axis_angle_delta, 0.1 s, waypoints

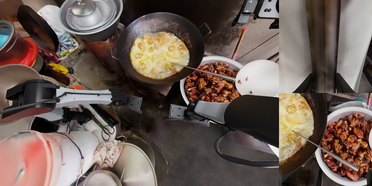R 272 -242 556, 49 -3 -87, -4 -100 1, 98. L -166 462 117, 1 -5 -100, 92 -39 3, 26. Camera -84 4 798, 26 19 -95, 24 -96 -12

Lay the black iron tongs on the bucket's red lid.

right position: 0.0 0.0 0.0
left position: 1.6 1.1 6.7; rotation: 0.76 0.63 -0.15 3.2; gripper: 0.0
